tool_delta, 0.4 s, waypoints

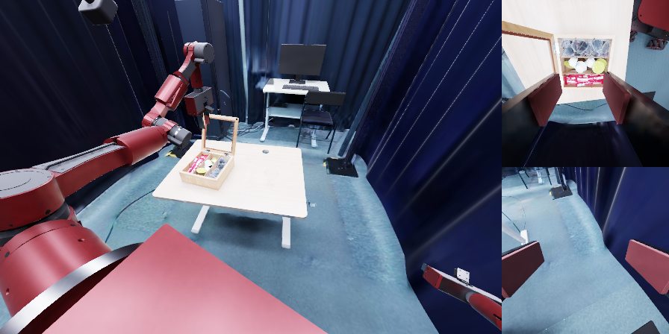R 682 688 230, 39 67 63, 85 0 -53, 92. L -224 352 773, 0 100 0, -29 0 -96, 47. Base. Head 31 39. Camera 674, 0 63 78, 100 0 0

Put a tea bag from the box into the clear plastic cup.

R500500500 L500500500500500500501 B508497487 E500500
